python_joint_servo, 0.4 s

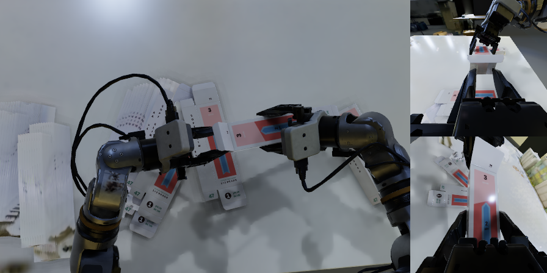R joints -49 -62 43 15 33 -20 61, 319 -93 102, 19 81 -55, 89 9 45, 51. L joints -36 22 -6 -18 -10 48 -67, 295 -16 128, 21 -95 -25, -98 -21 -3, 28. Camera 102 13 916, 25 -1 -97, -3 -100 0
right.servo_j([-0.859, -1.090, 0.758, 0.260, 0.570, -0.352, 1.072])
right.gripper.move(0.051)
left.servo_j([-0.634, 0.382, -0.097, -0.311, -0.181, 0.846, -1.169])
left.gripper.move(0.028)

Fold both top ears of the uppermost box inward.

right.servo_j([-0.859, -1.091, 0.758, 0.261, 0.570, -0.351, 1.072])
right.gripper.move(0.039)
left.servo_j([-0.638, 0.377, -0.104, -0.302, -0.178, 0.840, -1.165])
left.gripper.move(0.027)
